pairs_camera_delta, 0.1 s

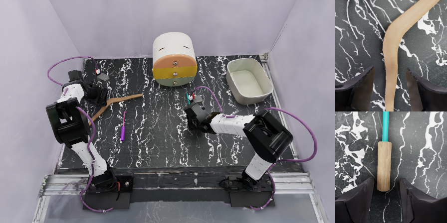R 140 60 1039, -7 -14 99, 98 -18 4, 40. L -346 -53 1072, 32 0 95, 86 43 -29, 48. Camera 951, -3 -50 -86

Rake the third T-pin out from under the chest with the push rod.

R: position x=-8 y=-31 z=-4 rotation rx=+19.4 ry=-3.7 rz=+3.2 | L: position x=+0 y=+0 z=+0 grip=+1
